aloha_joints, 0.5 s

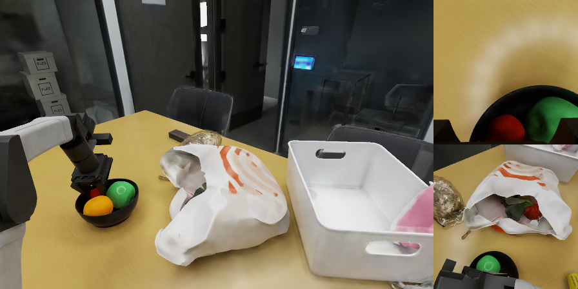R joints 41 119 109 -59 3 6, 340 287 59, 29 19 -94, 57 -83 1, 38. Camera 72 -319 510, 74 49 -46, 54 -84 -2
[0.709, 2.084, 1.905, -1.038, 0.044, 0.100, 0.52]

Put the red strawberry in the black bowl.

[0.710, 2.089, 1.911, -1.047, 0.045, 0.099, 0.71]
